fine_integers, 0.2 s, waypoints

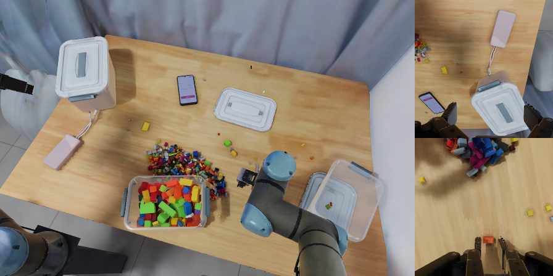R 356 -284 41, 0 0 -100, 98 -20 0, 24. L 375 413 399, 44 1 -90, -1 100 1, 88. Camera 100 -175 897, 46 13 -88, 27 -96 0
35553,-28416,4062,-24326,-19866,23,2420,37465,41307,39902,-55,26853,171,8759

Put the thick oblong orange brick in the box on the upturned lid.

35556,-28416,2298,-24287,-19885,44,2435,37466,41307,39906,-55,26852,170,8760
